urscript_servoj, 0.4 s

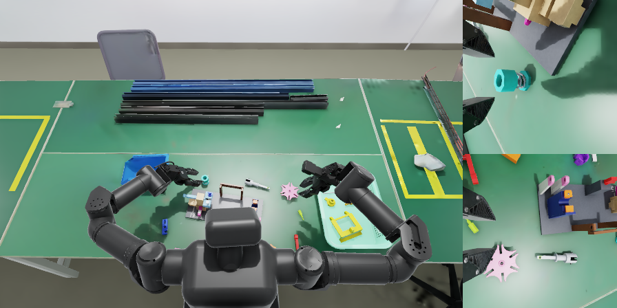R joints 95 -88 -94 -123 -36 38 60, 389 -321 233, 12 40 -91, 97 -26 1, 38. L joints 111 122 91 -92 -125 -23 26, 514 176 91, 31 -60 -74, 88 47 -1, 55. Camera -161 -12 1384, 54 1 -84, 1 -100 -1
servoj([1.6565, -1.5410, -1.6363, -2.1510, -0.6196, 0.6707, 1.0420]) # right
rq_move(165) # right
servoj([1.9402, 2.1355, 1.5861, -1.6140, -2.1793, -0.3973, 0.4547]) # left
rq_move(126) # left

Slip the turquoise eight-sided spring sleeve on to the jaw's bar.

rq_move(162) # right
servoj([2.0021, 2.1756, 1.5760, -1.4843, -2.2441, -0.2132, 0.5155]) # left
rq_move(125) # left
